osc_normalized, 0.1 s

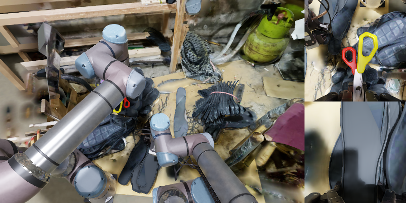R 213 -28 55, -1 0 -100, 19 98 0, 63. L 390 146 308, -1 0 -100, 0 100 0, 17. Camera -90 -10 1001, 53 3 -85, 8 -100 2

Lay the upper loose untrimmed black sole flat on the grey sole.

[0.080, -0.034, 0.072, 0.000, 0.000, 0.000, 0.48, 0.000, 0.000, 0.000, 0.000, 0.000, 0.000, 1.00]
